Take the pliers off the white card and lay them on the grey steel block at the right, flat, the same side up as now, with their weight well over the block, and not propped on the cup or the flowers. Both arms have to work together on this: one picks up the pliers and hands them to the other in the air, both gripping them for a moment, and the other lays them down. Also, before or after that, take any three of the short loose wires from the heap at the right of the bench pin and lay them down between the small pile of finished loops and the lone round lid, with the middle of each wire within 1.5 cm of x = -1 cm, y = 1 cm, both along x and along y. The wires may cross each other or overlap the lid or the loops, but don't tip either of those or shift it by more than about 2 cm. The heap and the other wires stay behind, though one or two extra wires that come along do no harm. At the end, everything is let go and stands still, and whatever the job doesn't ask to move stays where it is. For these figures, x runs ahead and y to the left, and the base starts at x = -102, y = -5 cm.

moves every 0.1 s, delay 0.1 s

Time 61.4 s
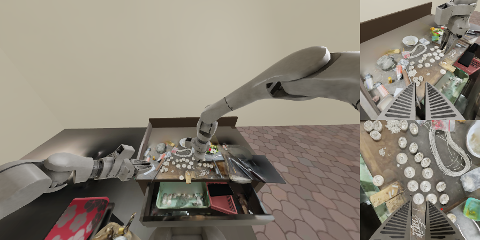C533 R526660355494600504554500584032e584520319 L459628335546573550573501432019e385553216 E500533

R507501493497517497500e499505501
R506500493497514497500e499504501
R505500493497511498500e500503500
R503500494498508498500e500502500
R502500496499505499500e500502500
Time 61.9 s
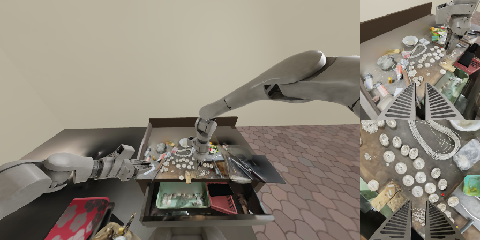C533 R530660351500600499575501566032e584522320 L459628335546573550573501432019e385553216 E500533

Re500501500
hold
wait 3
R498505501500500500495
R498510501500500500495
R497513501500500500495
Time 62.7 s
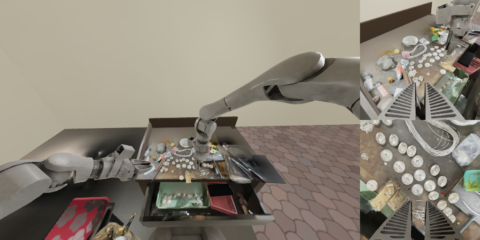C533 R530661351500600499576501565028e583523320 L459628335546573550573501432019e385553216 E500533

R498509501
R499507501
R500507501
R501506501
R501505501
